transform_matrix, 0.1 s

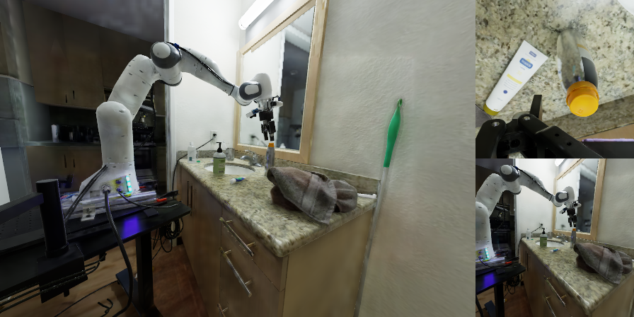R 462 563 203, 14 16 -98, -71 70 1, 88. Camera 821 -220 219, -58 80 -14, 80 59 5
matrix: -0.686 -0.713 0.144 0.462 -0.696 0.701 0.157 0.563 -0.213 0.008 -0.977 0.203; gripper: 0.088

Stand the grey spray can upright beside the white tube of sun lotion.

matrix: -0.688 -0.710 0.147 0.456 -0.694 0.704 0.149 0.558 -0.209 0.000 -0.978 0.236; gripper: 0.087
